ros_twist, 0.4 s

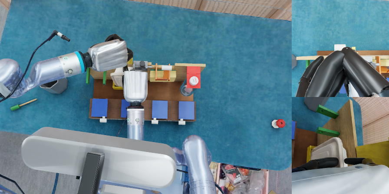R 452 78 231, 44 65 -62, 79 5 60, 11, tips -12 97 105, -33 106 139, -35 76 91, -47 74 74, -60 69 60. L 489 97 377, 44 6 -90, 12 -99 0, 54, tips 12 88 129, 30 128 149, 31 83 91, 43 85 73, 56 79 58. Camera 228 -37 1107, 17 3 -98, 16 -99 0

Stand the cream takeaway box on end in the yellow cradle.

right_twist: {linear: {x: -0.005, y: -0.001, z: 0.047}, angular: {x: 0.03, y: -0.15, z: 0.20}}
right_gripper: {position: 0.030}
right_thumb: {thumb_x: -0.007, thumb_y: -0.006, thumb_z: 0.020}
right_index: {index_x: -0.002, index_y: 0.013, index_z: 0.006}
right_middle: {middle_x: 0.000, middle_y: 0.000, middle_z: 0.000}
right_ring: {ring_x: 0.000, ring_y: 0.000, ring_z: 0.000}
right_little: {little_x: 0.000, little_y: 0.000, little_z: 0.000}
left_twist: {linear: {x: 0.051, y: 0.007, z: -0.106}, angular: {x: -0.01, y: 0.01, z: -0.01}}
left_gripper: {position: 0.044}
left_thumb: {thumb_x: -0.002, thumb_y: 0.005, thumb_z: -0.006}
left_index: {index_x: 0.000, index_y: -0.009, index_z: -0.002}
left_middle: {middle_x: 0.000, middle_y: 0.000, middle_z: 0.000}
left_ring: {ring_x: 0.000, ring_y: 0.000, ring_z: 0.000}
left_little: {little_x: 0.000, little_y: 0.000, little_z: 0.000}
